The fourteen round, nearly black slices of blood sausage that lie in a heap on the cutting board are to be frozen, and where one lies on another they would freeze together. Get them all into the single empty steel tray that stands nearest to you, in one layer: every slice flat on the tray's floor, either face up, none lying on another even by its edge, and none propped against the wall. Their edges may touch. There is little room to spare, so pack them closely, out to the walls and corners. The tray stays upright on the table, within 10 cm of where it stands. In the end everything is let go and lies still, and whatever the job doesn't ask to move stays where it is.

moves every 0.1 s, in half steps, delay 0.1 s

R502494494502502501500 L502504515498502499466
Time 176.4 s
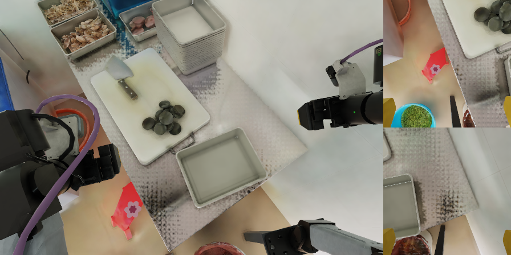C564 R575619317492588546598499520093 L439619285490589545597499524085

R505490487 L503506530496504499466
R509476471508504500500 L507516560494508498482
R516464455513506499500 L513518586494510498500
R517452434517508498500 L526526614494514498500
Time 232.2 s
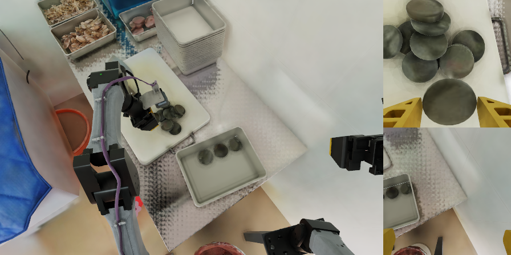C564 R580604293499576565600495507093 L465665338542590513542494409044

L592424458517502531500
L605452438516498541500
L605460437523494547500
L586466431533488548500
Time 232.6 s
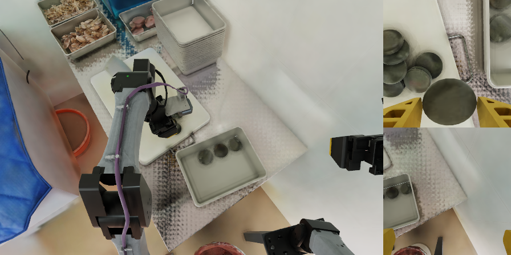C564 R580604293499576565600495507093 L487661319523597507534499406044

L568464437542484546500
L544476451548480539500
L530484464550478532500
L517514492546480522500
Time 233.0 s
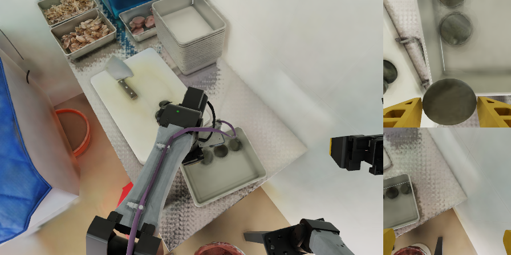C564 R580604293499576565600495507093 L497663301501599516531515406044

L511538515542482513500
L504562538533484507500
L504576549526486503500
L504558557525490498500
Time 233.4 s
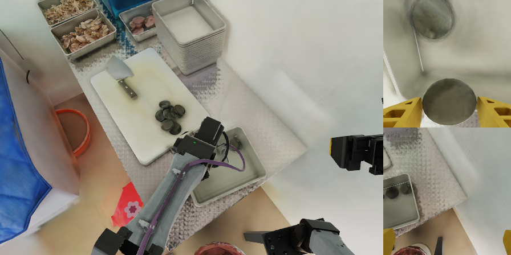C564 R580604293499576565600495507093 L496675297493598520533521408044

L504552555522492495500
L503532552522494495500
L501516552522496493500
L504502549522496495500
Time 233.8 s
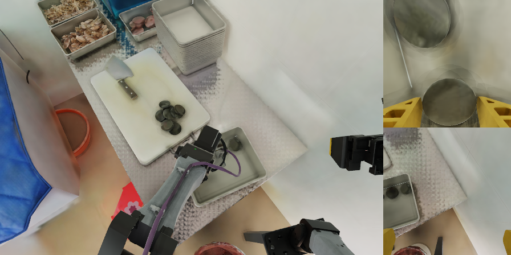C564 R580604293499576565600495507093 L496685299493597522534523409044

L501494544519496497500
L502490542517496496500
L500490539515496498500
L499490535515496498500
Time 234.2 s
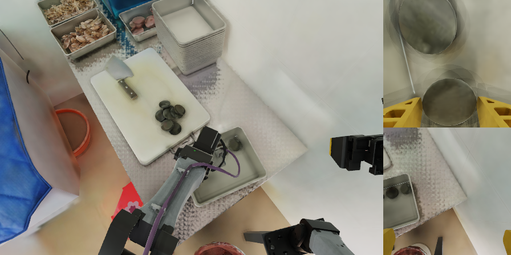C564 R580604293499576565600495507093 L496685300494597524534524409044

L499490535513496499500
L500492531513498499500
L500494523509498498500
L504492517507500498500
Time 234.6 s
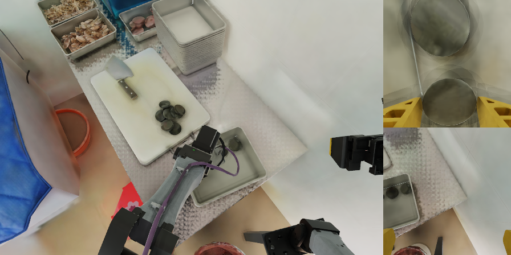C564 R580604293499576565600495507093 L496685303493596528536528411044

L503492511
L502494507
L503494505
L503494503
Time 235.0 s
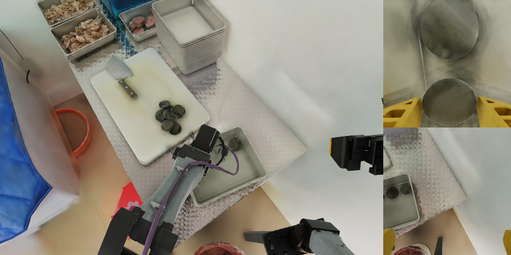C564 R580604293499576565600495507093 L496685304494596529536529411044

L503494503
L501496502
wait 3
L497502503500498500500
L492506508
L492506508
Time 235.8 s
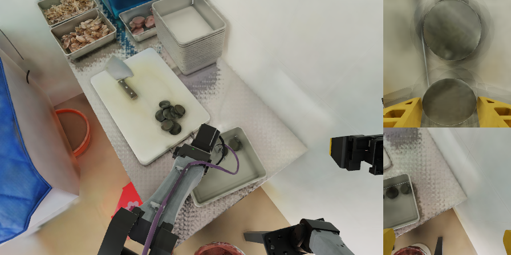C564 R580604293499576565600495507093 L495684305494595529537529412044

L495506505
L501504502
L503502503
L504502501
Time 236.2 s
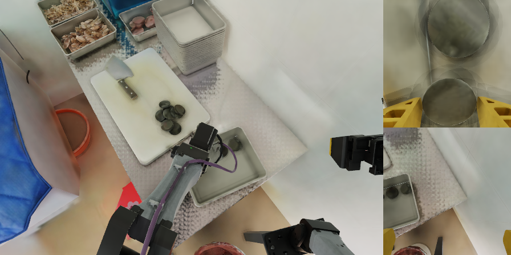C564 R580604293499576565600495507093 L495685305494595529537530412044

L502504501
L502504501
hold
hold
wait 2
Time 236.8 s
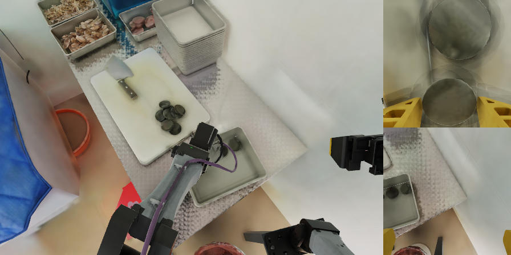C564 R580604293499576565600495507093 L495685305494595529537530412044

hold
L501506496498498501500
L499512496
L497514495496498501500
L497514495495498503500
L498516493
L498516493495498503500
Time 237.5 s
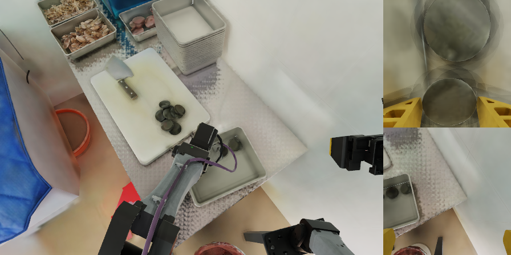C564 R580604293499576565600495507093 L495687305493596527537528411044

L495516495495498503500
L495516495495498503500
L496516493495498503500
L496516493495498503500
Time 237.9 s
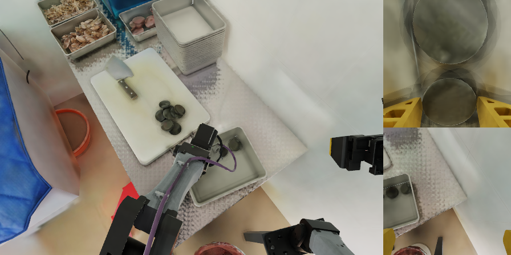C564 R580604293499576565600495507093 L494689305492596525536526411044

L496516493495498503500
L500500500500500500500
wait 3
L500500500500500500514
hold
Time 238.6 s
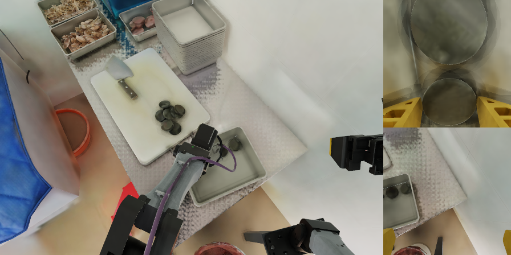C564 R580604293499576565600495507093 L494689305492596525536526411048

hold
L499504496498500501491
L497504495498500501490
L497504495498500501494
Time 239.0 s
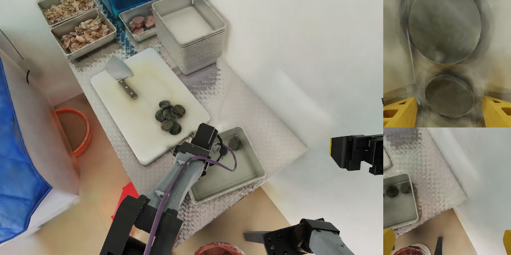C564 R580604293499576565600495507093 L495689305492596526537527411048

L497502495
L499502496
L499502496
L501468504509500496500
L503434511519500490500
L506398516530500487500
L508370519538500483500
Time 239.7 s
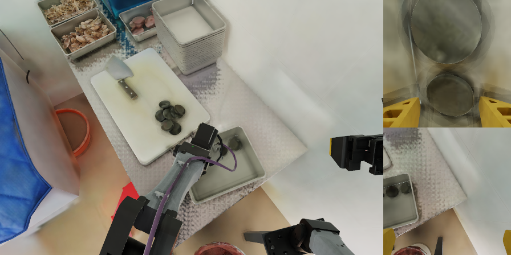C564 R580604293499576565600495507093 L495685306494595530537530412048

L507364514540498481500
L502374509536496482500
L497414518518480478512
L492448529503466472512
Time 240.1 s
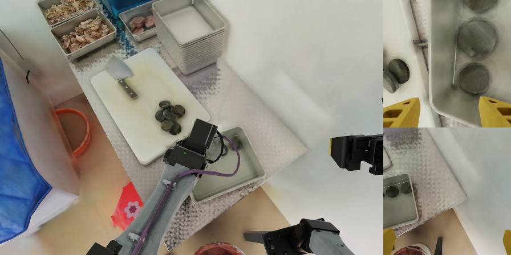C564 R580604293499576565600495507093 L496666310501588547543542420056

L481468551488442460507
L473482563479422447500
L466494566471408439500
L465496561466402433500
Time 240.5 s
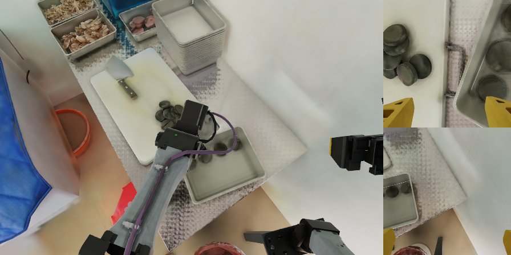C564 R580604293499576565600495507093 L490663323503591542577525441059

L463498556464398431500
L460498552462394430500
L459504539462398432500
L461506531461402436500
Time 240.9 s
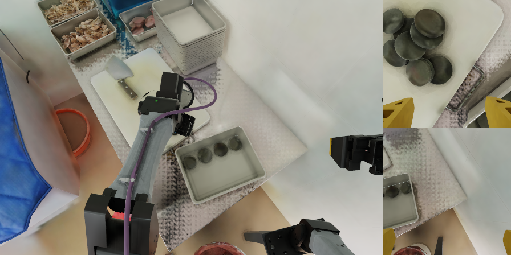C564 R580604293499576565600495507093 L480664335511594533599493486059

L466506520463412443500
L471506515466422448500
L480512505470438457500
L487518501472450464500
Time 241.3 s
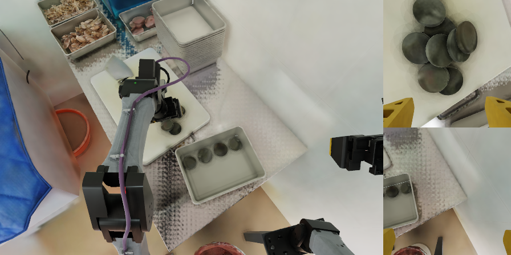C564 R580604293499576565600495507093 L474665340519594528594475521059

L500522494476466473500
L506522491480478480500
L511512490487488486500
L510502492492492490500
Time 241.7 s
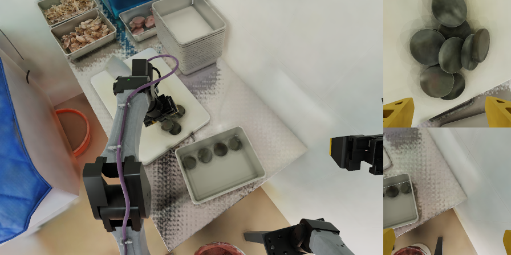C564 R580604293499576565600495507093 L473669340522595523589470535059

L508496494494494490500
L508496494496496493500
L508496494496496493500
L505496495496496493500
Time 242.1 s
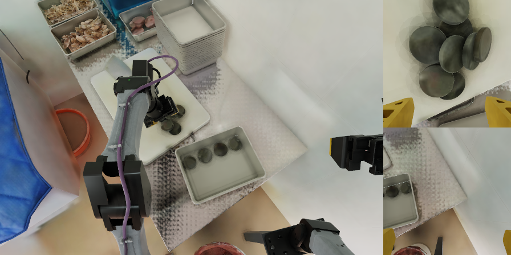C564 R580604293499576565600495507093 L473669340523595522588470537059

L505496495498498493500
L503498497
hold
hold
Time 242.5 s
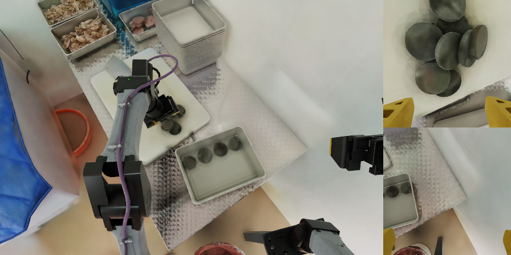C564 R580604293499576565600495507093 L474668340526594522587468538059

hold
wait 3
L501510498499506502506
L498518499499514504506
L498534499498524506496
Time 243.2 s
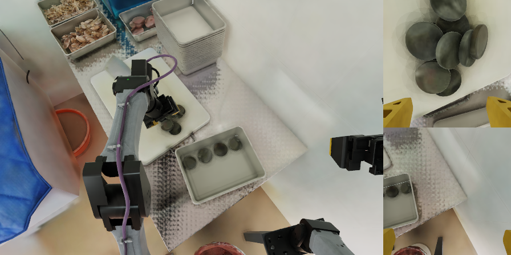C564 R580604293499576565600495507093 L473669340526594521587468536064

L498550499498534508493
L497554497496532507500
L497552497495528505500
L499538498497520503500
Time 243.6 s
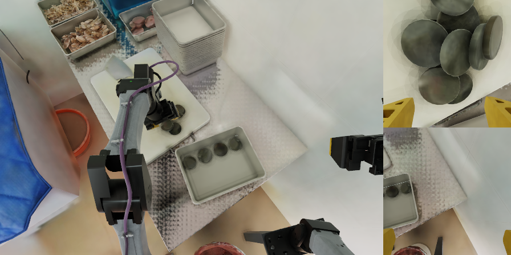C564 R580604293499576565600495507093 L473678339526596514592471527058

L499528498497514503500
L500518500499510502500
L500516500499508502500
L500518500498506501500
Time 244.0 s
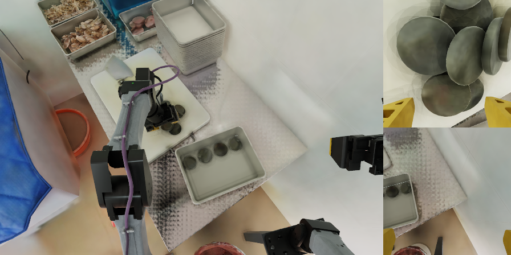C564 R580604293499576565600495507093 L473680338526596512593472525058

L500518500498506501500
L500516500
L500512500
L500506500
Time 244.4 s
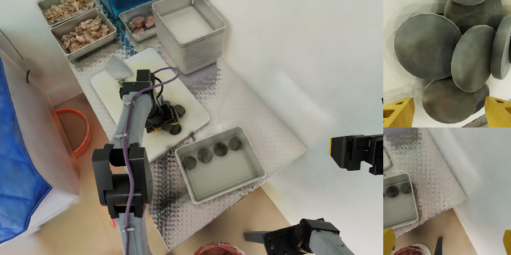C564 R580604293499576565600495507093 L473682338526596511593472525058

L499506502
L499506502
L500506500
L500506500
L499506502
L500506500
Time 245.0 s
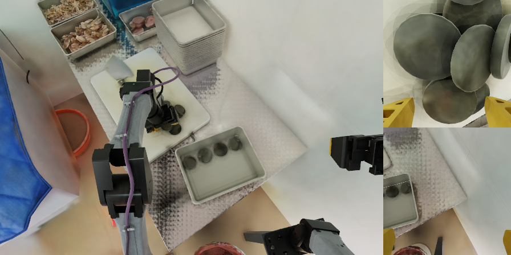C564 R580604293499576565600495507093 L473682338526596510593472523058

L500506500
L501506498
L501506498
L501504498
